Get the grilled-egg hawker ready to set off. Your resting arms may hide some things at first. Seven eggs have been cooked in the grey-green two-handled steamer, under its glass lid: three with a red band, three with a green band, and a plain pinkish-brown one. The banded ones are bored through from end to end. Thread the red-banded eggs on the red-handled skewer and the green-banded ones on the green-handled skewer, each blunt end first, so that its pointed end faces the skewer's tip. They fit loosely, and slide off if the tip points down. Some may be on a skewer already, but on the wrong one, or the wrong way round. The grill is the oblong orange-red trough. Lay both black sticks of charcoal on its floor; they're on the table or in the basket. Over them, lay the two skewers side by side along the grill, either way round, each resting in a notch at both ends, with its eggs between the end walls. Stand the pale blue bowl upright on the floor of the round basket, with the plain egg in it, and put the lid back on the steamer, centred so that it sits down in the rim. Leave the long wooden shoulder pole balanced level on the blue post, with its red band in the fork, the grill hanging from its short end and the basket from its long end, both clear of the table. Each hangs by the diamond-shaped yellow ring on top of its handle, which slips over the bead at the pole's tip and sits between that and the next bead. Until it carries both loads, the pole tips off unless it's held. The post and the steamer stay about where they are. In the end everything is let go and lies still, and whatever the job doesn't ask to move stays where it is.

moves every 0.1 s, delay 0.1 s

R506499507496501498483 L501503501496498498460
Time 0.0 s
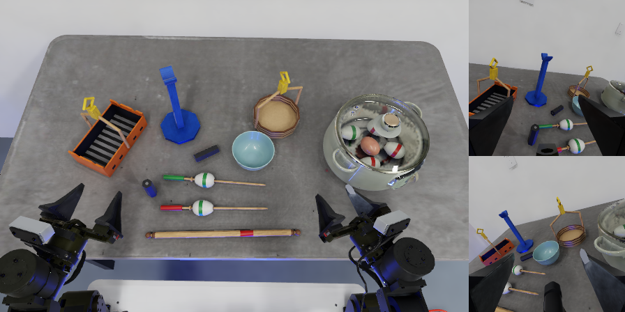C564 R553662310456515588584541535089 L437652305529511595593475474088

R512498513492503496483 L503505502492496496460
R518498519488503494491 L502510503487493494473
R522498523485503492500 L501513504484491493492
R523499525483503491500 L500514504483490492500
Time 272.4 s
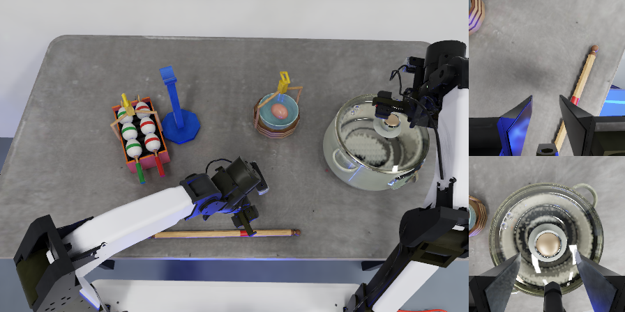C564 R596662356506595530598500479071 L511692313536590525542508409036

L517508484497513503500
L516508484497513504500
L521508483496515504500
L517508483496513503500
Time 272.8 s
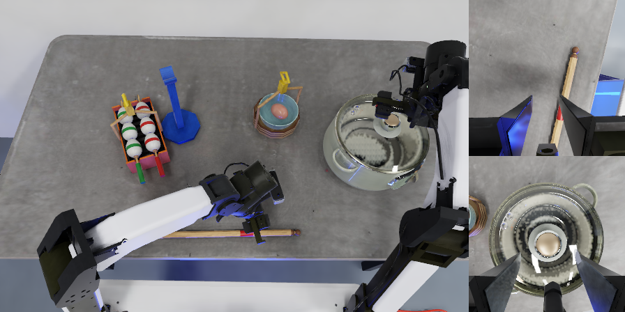C564 R596662356506595530598500479071 L521695307536592513523505403036

L512508486497511503500
L512508490498510503500
L512509488497510503500
L509508489497508502500
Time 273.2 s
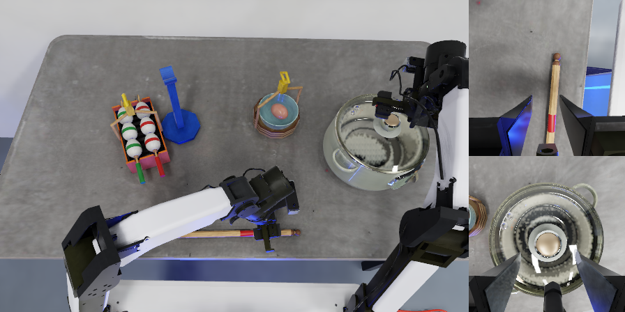C564 R596662356506595530598500479071 L526697303535593506513502401036

L506506492498507502500
L504507495499505501500
L502508496499503501500
L502509497
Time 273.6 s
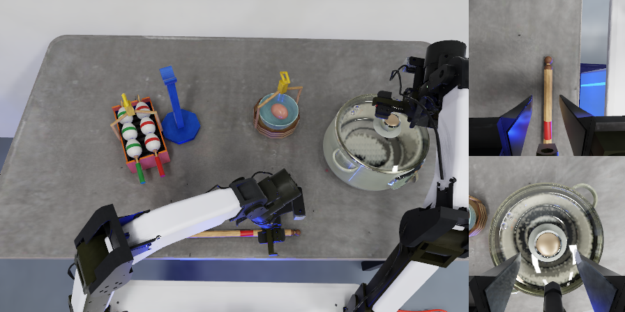C564 R596662356506595530598500479071 L528699301534594502506500400036

L503509498
L502508498
L502507498
L501504498
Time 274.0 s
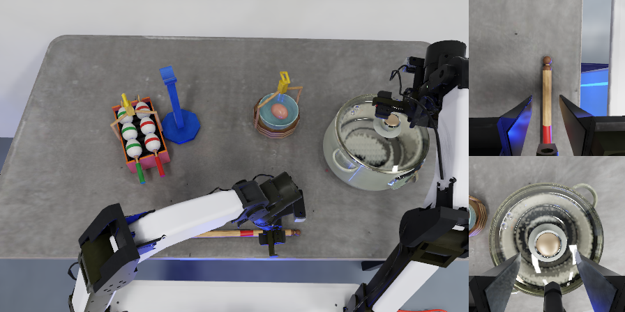C564 R596662356506595530598500479071 L529702301534594502506500400036

L500502499
hold
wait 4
L501509499
L503517499
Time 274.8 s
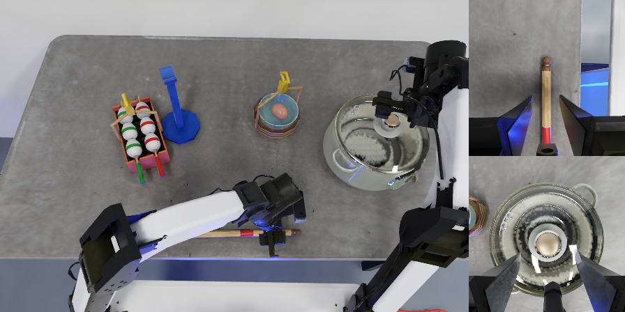C564 R596662356506595530598500479071 L529703300534594501505499400036

L503514499
L503510500500501500500
L503509501
L502511500
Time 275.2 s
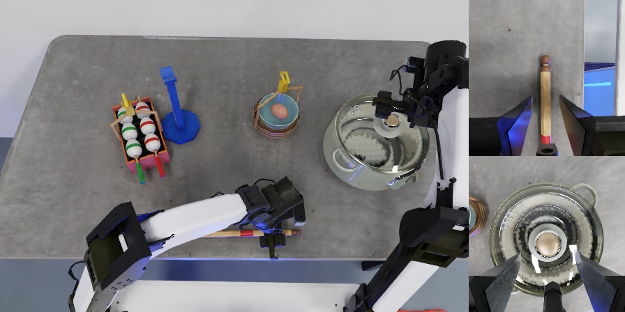C564 R596662356506595530598500479071 L530709300533594501504499400036

L502509500
L502505501
L502505500
L502506500
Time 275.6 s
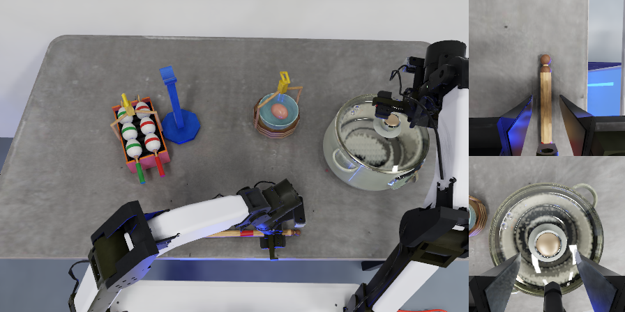C564 R596662356506595530598500479071 L530712300533594501504499400036

L502508500
L502507500
L501504500
hold
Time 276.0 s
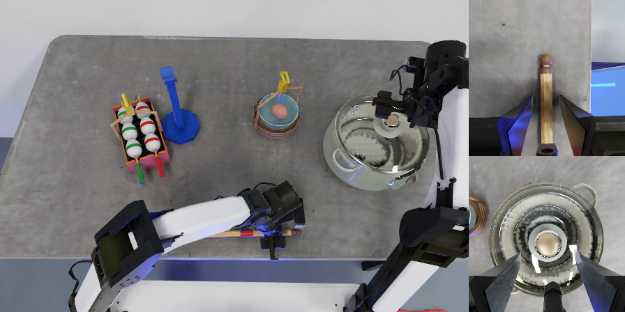C564 R596662356506595530598500479071 L531714300533594500504499400036

hold
hold
L500500499501500500464
L501500500501500500464
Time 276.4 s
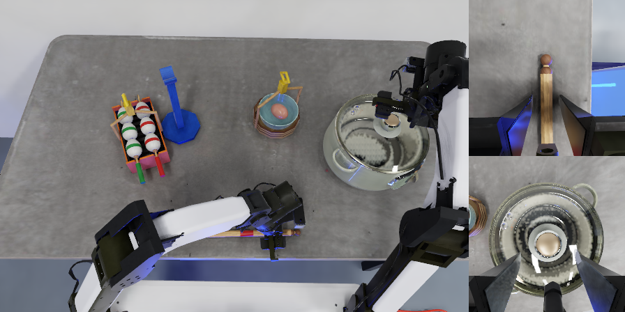C564 R596662356506595530598500479071 L531714300533594500504499400021

L501499500501500500480
L500499501501500500487
L499499501500500500487
L500499502500500500487
L500486502500498500490
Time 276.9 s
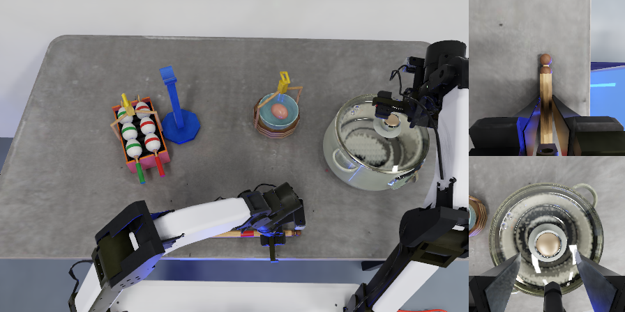C564 R596662356506595530598500479071 L531714300533594501504499400015

L499474501500496500490
L494462508500489500490
L490455516501483500490
L485465526501479500490
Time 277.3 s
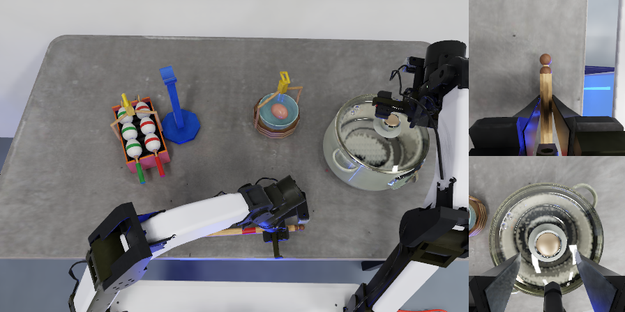C564 R596662356506595530598500479071 L531702302535594504513499401015

L482477531501477500490
L481486533500477500490
L482486533501477499490
L484485533501477498490
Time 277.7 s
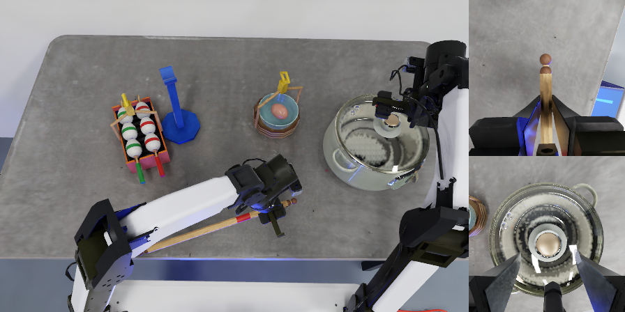C564 R596662356506595530598500479071 L525695314533593514540500408015

L484485533501477498490
L483486531501477497490
L482486529501477496490
L483484528501477495490
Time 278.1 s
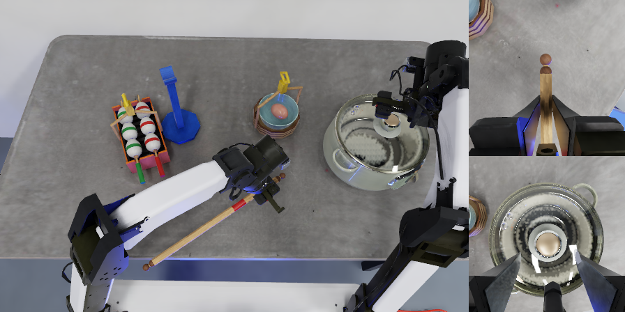C564 R596662356506595530598500479071 L520691325532592523563498423015

L484482528501477493490
L484482526501477492490
L484482525501478491490
L485482523501478491490
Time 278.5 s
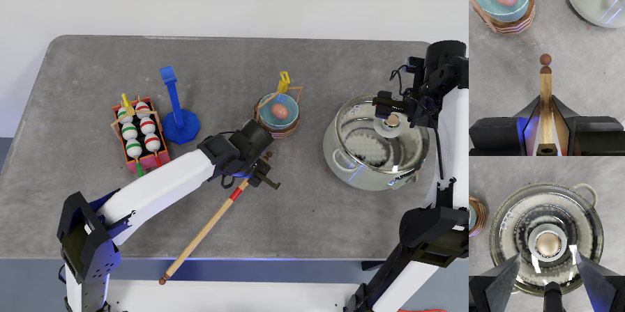C564 R596662356506595530598500479071 L514685334532589532581491442015

L485482523501479490490
L485482521502479490490
L484481521502479489490
L484480519502479489490
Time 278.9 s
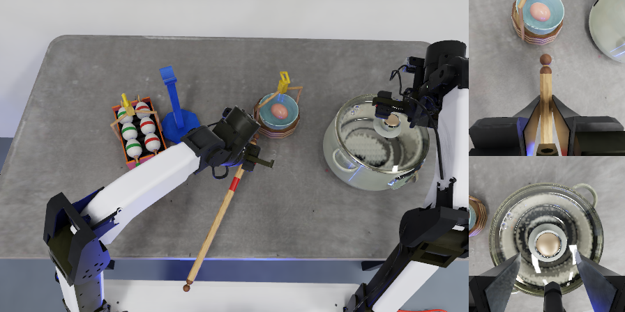C564 R596662356506595530598500479071 L509680341534585540591481464015

L483481519502479489490
L482482517502479489490
L481482517502478489490
L480482515503478489490
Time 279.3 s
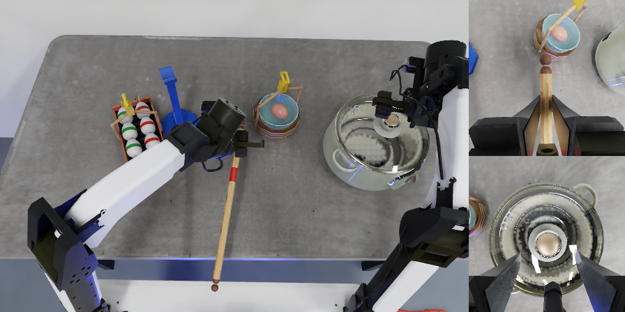C564 R596662356506595530598500479071 L503675346534581548594470484015

L480483514503478489490
L479483513504478489490
L477483512504478490490
L478484510504480491490
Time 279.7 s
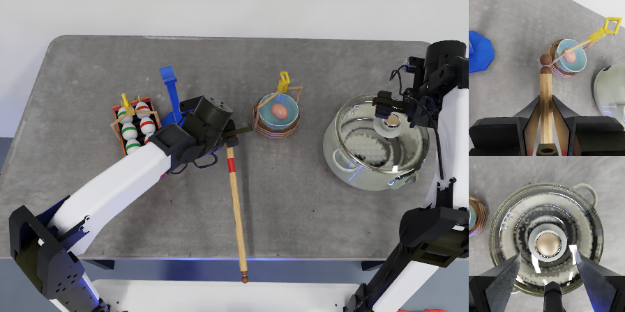C564 R596662356506595530598500479071 L495670350529575559590457509015

L480486509504482492490
L483488507503485493490
L488491505503490495490
L489491505503491496490
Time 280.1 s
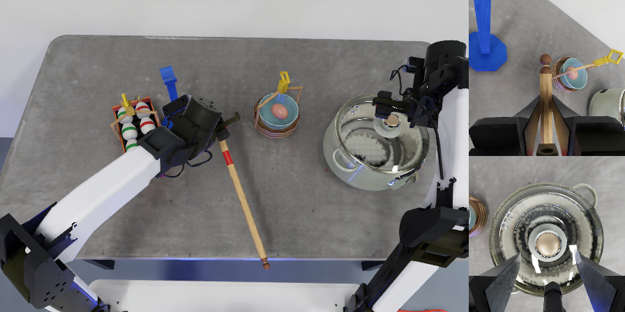C564 R596662356506595530598500479071 L490668352525571566584450522015

L490492504503491497490
L489491504503491497490
L489491504503491497490
L488491504503491497490
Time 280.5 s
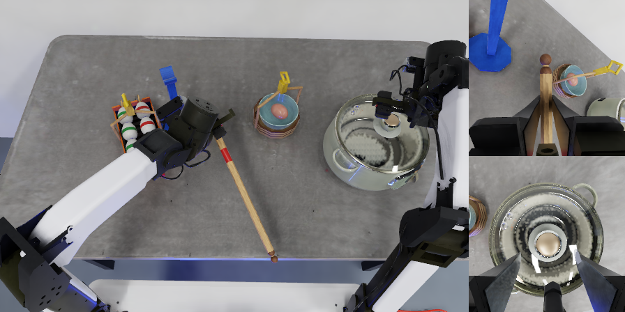C564 R596662356506595530598500479071 L488666352522570568580447528015

L488491504503491496490
L491493504502494497490
L494494503502496499490
L496495502502497500490
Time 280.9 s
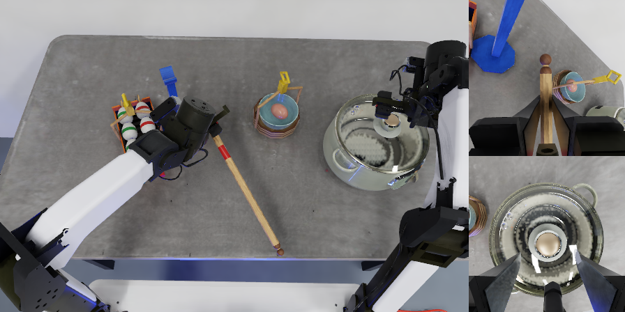C564 R596662356506595530598500479071 L486666353520569570577445532015

L496495502502497500490
L497495502
L497495502
L497495502
L497495502
L497495502
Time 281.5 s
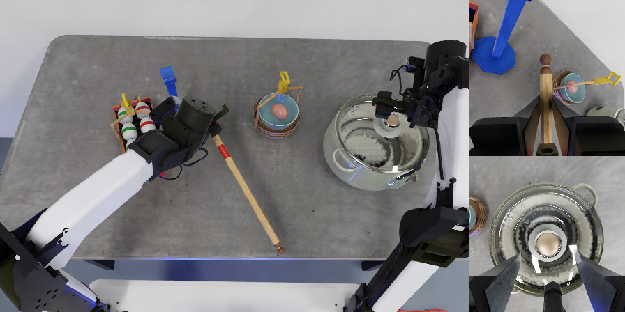C564 R596662356506595530598500479071 L485665353519568571577445533015

L498496501
L498497500
L498498500
L498498500
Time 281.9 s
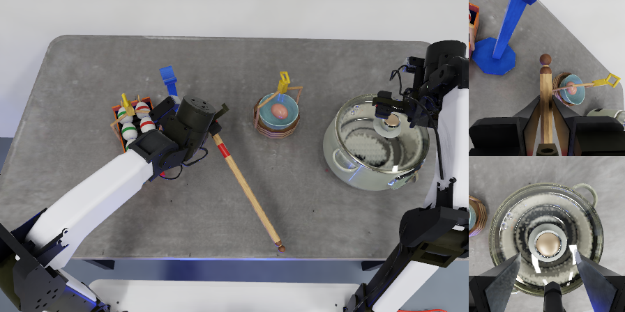C564 R596662356506595530598500479071 L485665353518568571576445533015

L498498501
L499498501
L499497501
L498497501
L498498500
L498499500
L498498501
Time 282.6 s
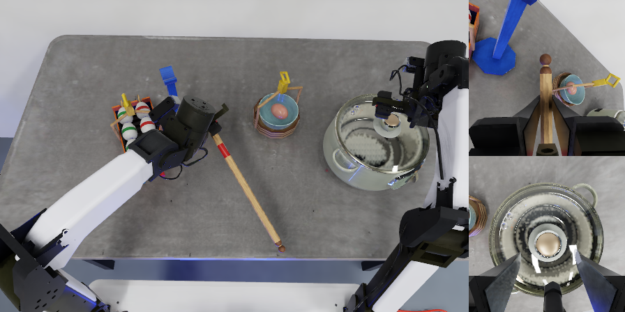C564 R596662356506595530598500479071 L485665353518568571576445533015

L499498501
L499498501
L498498501
L498498500
L493496502501495497490
L488494503501491495490
L483491506502486493490
L479490507502483491490
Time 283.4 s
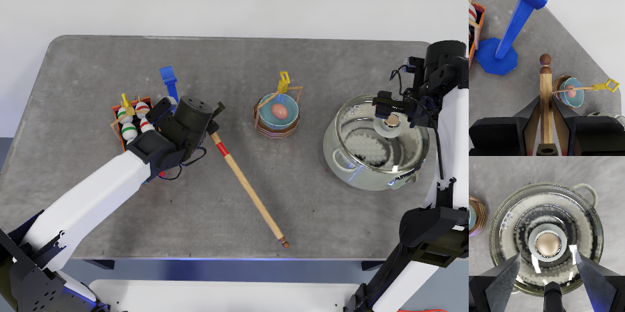C564 R596662356506595530598500479071 L483664353516567572572442538015

L478489507502481490490
L478489507502481489490
L479490507501481489490
L479490507501481488490
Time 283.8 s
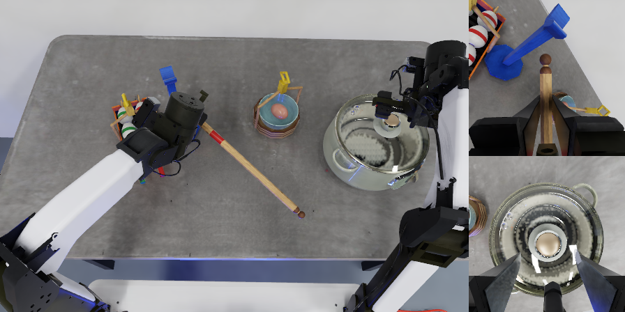C564 R596662356506595530598500479071 L475660356507564577552432552015

L481490507502482488490
L482491507502482488490
L483489508502482488490
L483490509502482488490
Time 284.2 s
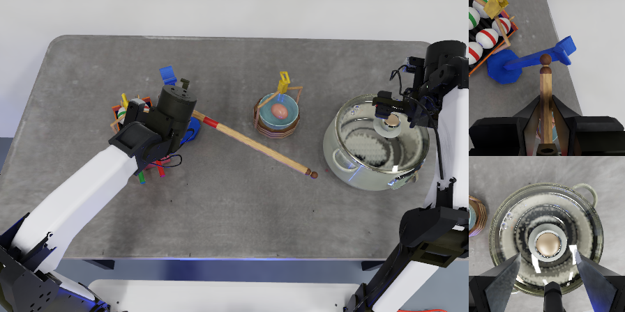C564 R596662356506595530598500479071 L469656359499561579528424559015

L484493509501482488490
L484494509501482488490
L484494509501482488490
L483494509500482488490
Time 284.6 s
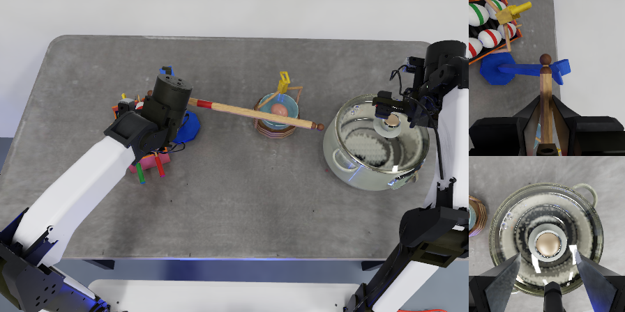C564 R596662356506595530598500479071 L464653363492560580503420560015

L483495510500482488490
L483497510500482488490
L483499511499482488490
L483499511499482488490
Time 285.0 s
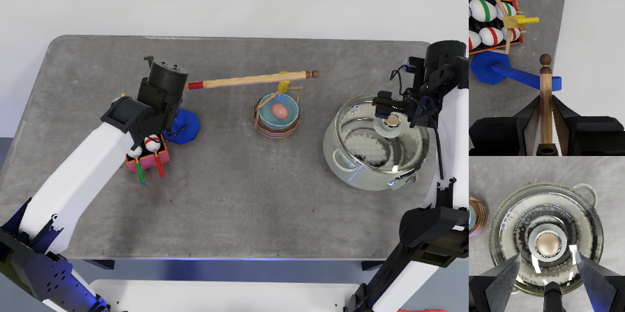C564 R596662356506595530598500479071 L460651367485561578480421558015

L483500512499482488490
L483500512498482489490
L483502512498482489490
L482505511498482489490
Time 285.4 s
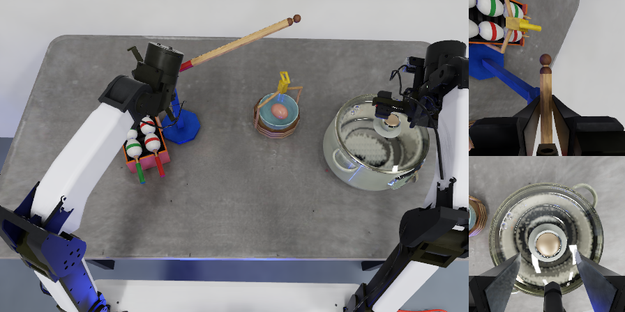C564 R596662356506595530598500479071 L454649373478565573453428550015

L485511509498486491490
L489515505498490494490
L494514503498494495490
L497510503499496497490
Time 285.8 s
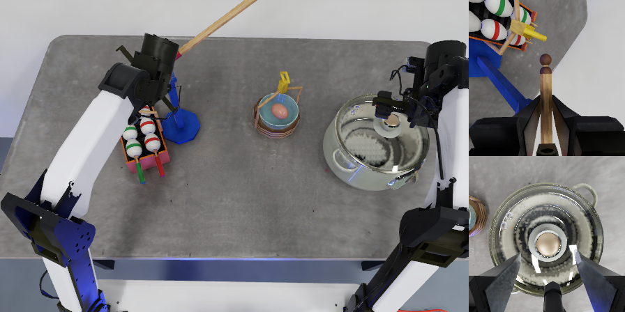C564 R596662356506595530598500479071 L450653376474568568440433544015

L497509502
L498509501
L498508500
L498506500
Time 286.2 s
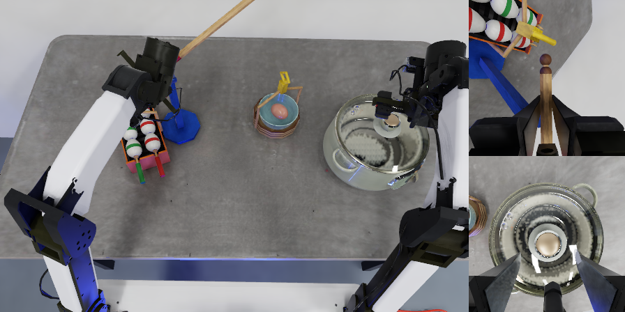C564 R596662356506595530598500479071 L450657376473569567439434544015

L498505500
L498502500
hold
L498498500
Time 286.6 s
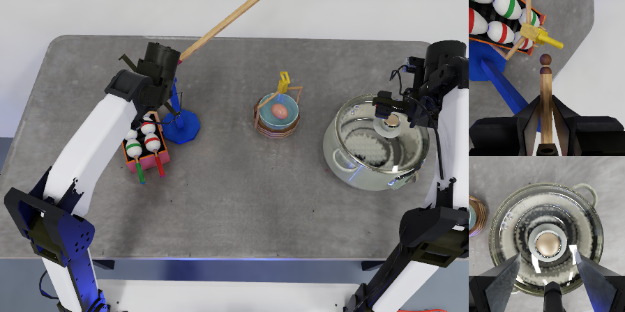C564 R596662356506595530598500479071 L450659376474569567439434544015

L498498500
hold
hold
hold
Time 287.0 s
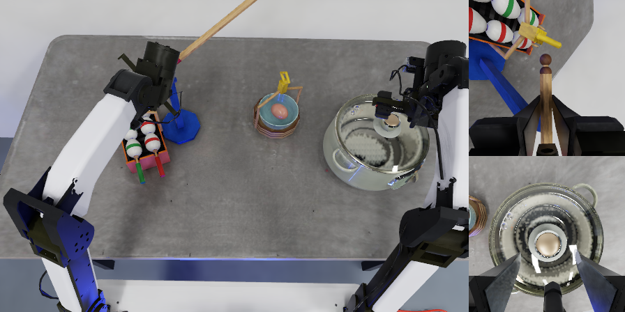C564 R596662356506595530598500479071 L449658376474569568438434543015

hold
R492498503503497500465 L498503499498499502490
R484496506507494501465 L497506499497499505490
R474492512512490502478 L496509499497499506490
R469490516514488503495 L497510499496500507490
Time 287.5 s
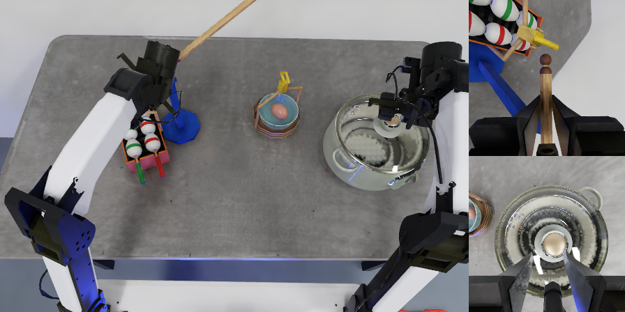C564 R591661357503593537599502485037 L448659376470569566440433543015

R466491517516487503500 L499506499497501505490
R466493517516487502500 L500504499498501503490
R466494518516487502500 L501503500
R465495518517487503500 L501503500
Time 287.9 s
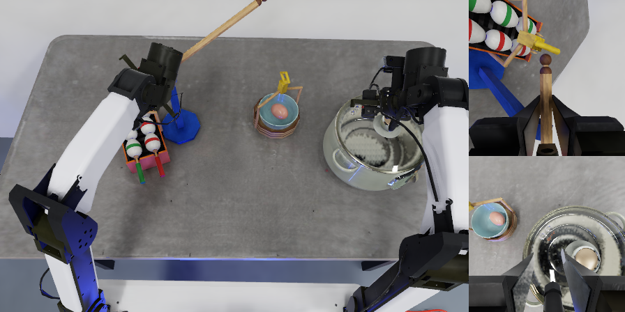C564 R580659362494585552600506500036 L448660376468569565442432544015

R465498517517487503500 L501503499
R465498518517487503500 L501503499
R465500518517487503500 L501502500
R465501518517487503500 L501502500
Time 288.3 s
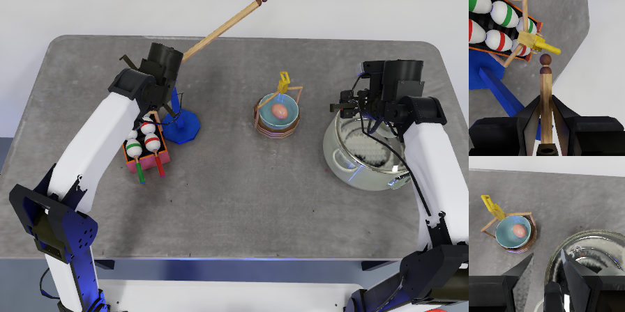C564 R567660367482574565598508518036 L448660376468569565442432544015

R465503517517487502500 L501503500
R465505517518487502500 L501503499
R465508517518487503500 L500503499
R468508516517488503500 L501503500
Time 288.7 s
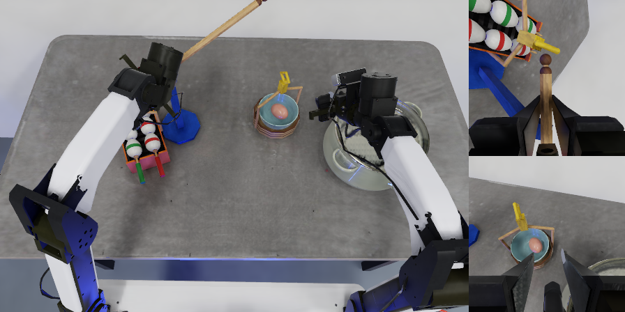C564 R554664372468559574594506535036 L448660376468569565442432544015

R477504511512491502500 L501502500
R482503510509493501500 L501503500
R483504510508494501500 L500503499
R483508509507495501500 L500503499
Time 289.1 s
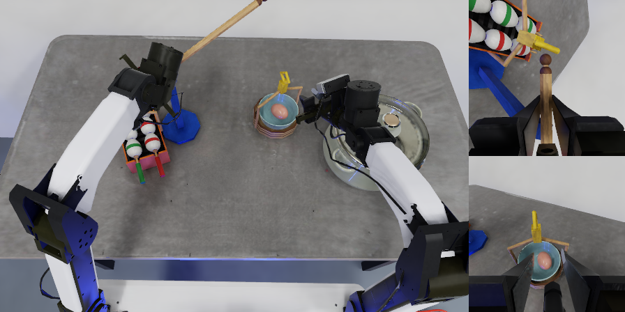C564 R545667376459548578589503545036 L448660376468569565442432544015

R486506507506495501500 L501502500
R489503506505496501500 L501502500
R493502504503497501500 L501502500
R494502504 L501503500
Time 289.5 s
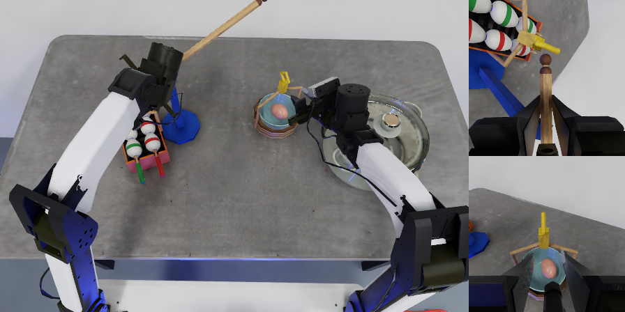C564 R541669379455543579587501549036 L448660376468569565442432544015

R494503505 L500503500
R494503506 L501503499
R495502506502499500500 L501503500
R495502507 L501502500
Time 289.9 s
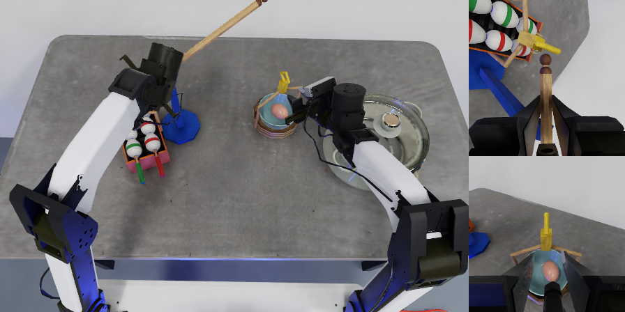C564 R539671380454542578586501550036 L448660376468569565442432544015

R496501505
R498499503 L501502500
R500498502 L500502500
L501502500
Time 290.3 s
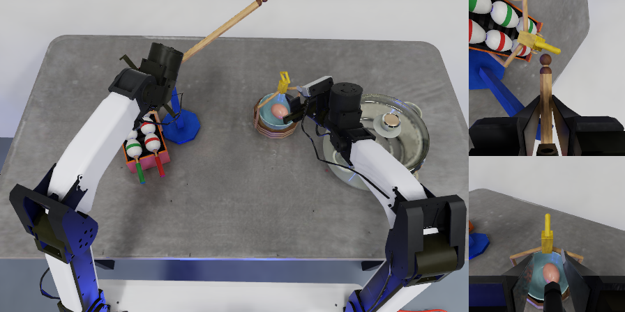C564 R538671381453541578586501551036 L448660376468569565442432545015

L500502500
L500502500
L500502500
hold
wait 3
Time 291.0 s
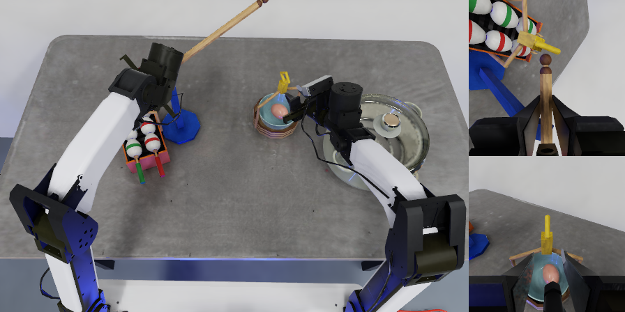C564 R538671382453541578586500551036 L448660376468569565442432545015

hold
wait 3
R495503506 L498501499
R491507513500502500500 L496502498
R489509515 L494500498
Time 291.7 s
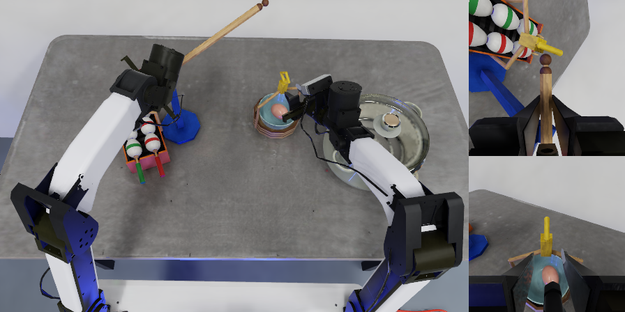C564 R537672384454541579586500551036 L448662375468570564443432546015

R491507514 L494497499
R494505511 L496497499
R494504508 L497497499
R494504507 L497497499
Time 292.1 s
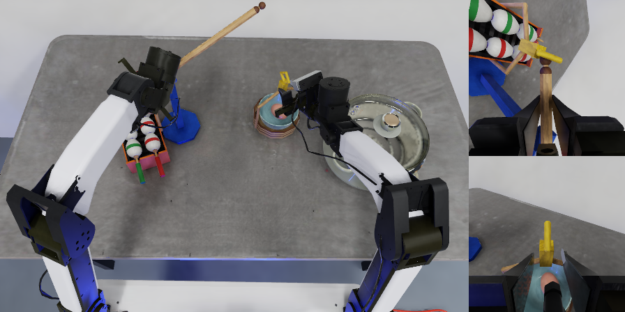C564 R534675389455541579587499550036 L446662375467570564444431546015

R494503506 L496497499
R496503504 L497497499
R498501501 L496498499
L495499498
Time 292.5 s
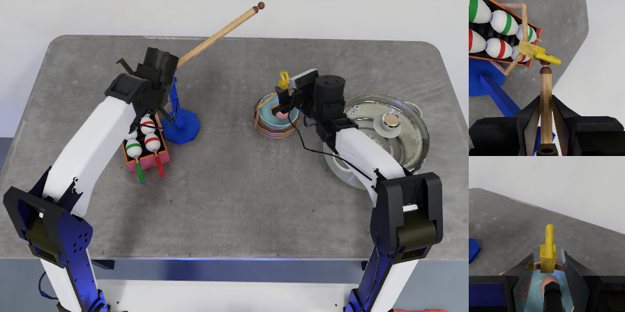C564 R533676391455541579587499550036 L445662374467569564444431545015

L495500498500500501490
L497500498499500502490
L498500499498500503490
L498500499498500504490
